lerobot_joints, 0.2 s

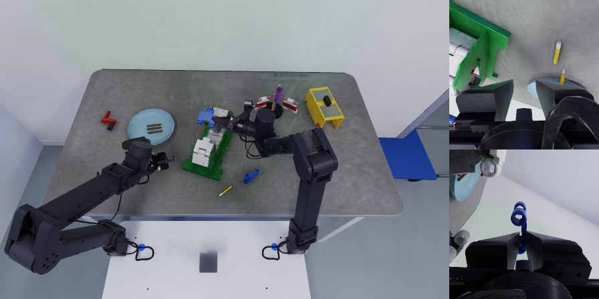R joints 18 113 55 57 -53 59, 406 -21 203, 31 95 4, -44 11 89, 6. L joints -26 65 31 -11 -3 -31, 292 174 105, 65 -25 -72, 0 95 -32, 29. Camera -166 -34 928, 52 -2 -85, -1 -100 2
{"right_j1.pos": 18.2, "right_j2.pos": 113.4, "right_j3.pos": 54.7, "right_j4.pos": 57.0, "right_j5.pos": -52.5, "right_j6.pos": 59.2, "right_grip.pos": 7, "left_j1.pos": -25.9, "left_j2.pos": 64.7, "left_j3.pos": 31.3, "left_j4.pos": -10.8, "left_j5.pos": -3.3, "left_j6.pos": -30.5, "left_grip.pos": 33}

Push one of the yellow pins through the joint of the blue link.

{"right_j1.pos": 17.2, "right_j2.pos": 115.4, "right_j3.pos": 53.0, "right_j4.pos": 59.3, "right_j5.pos": -53.4, "right_j6.pos": 46.3, "right_grip.pos": 0, "left_j1.pos": -31.1, "left_j2.pos": 66.4, "left_j3.pos": 27.1, "left_j4.pos": -7.3, "left_j5.pos": -16.0, "left_j6.pos": -31.9, "left_grip.pos": 32}
